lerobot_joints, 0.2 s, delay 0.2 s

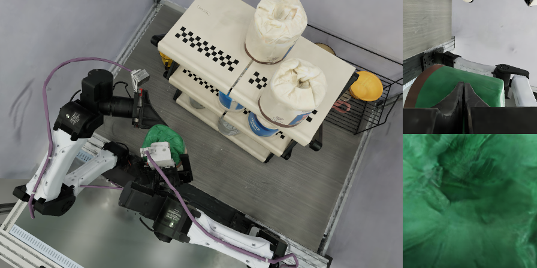R joints 93 99 108 -67 47 44, 81 83 294, 69 42 -59, 55 -83 6, 91. L joints -2 49 63 -49 56 -55, 169 140 344, 42 -85 -31, 6 -32 95, 0. Camera 70 -35 988, 19 10 -98, 47 -88 0
{"right_j1.pos": 93.2, "right_j2.pos": 98.7, "right_j3.pos": 107.7, "right_j4.pos": -67.4, "right_j5.pos": 46.9, "right_j6.pos": 44.4, "right_grip.pos": 89, "left_j1.pos": -2.4, "left_j2.pos": 48.5, "left_j3.pos": 62.8, "left_j4.pos": -49.5, "left_j5.pos": 56.2, "left_j6.pos": -54.6, "left_grip.pos": 0}

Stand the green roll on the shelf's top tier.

{"right_j1.pos": 80.7, "right_j2.pos": 96.5, "right_j3.pos": 125.7, "right_j4.pos": -56.6, "right_j5.pos": 40.2, "right_j6.pos": 16.5, "right_grip.pos": 87, "left_j1.pos": -5.2, "left_j2.pos": 54.4, "left_j3.pos": 82.6, "left_j4.pos": -37.3, "left_j5.pos": 57.6, "left_j6.pos": -67.0, "left_grip.pos": 0}
